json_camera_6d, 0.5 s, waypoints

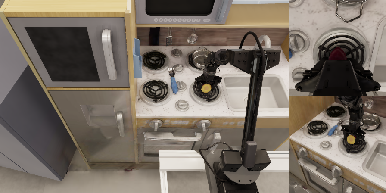R 239 -37 916, 0 56 83, 100 -4 3, 38. Camera 767, 0 -57 -82
{"arm": {"position": [0.239, -0.037, 0.916], "rotation": [-0.046, -0.825, 0.563, 0.999, -0.038, 0.026], "gripper": 0.038}}

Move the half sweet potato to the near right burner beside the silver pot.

{"arm": {"position": [0.242, -0.034, 0.918], "rotation": [-0.040, -0.814, 0.580, 0.999, -0.032, 0.024], "gripper": 0.034}}
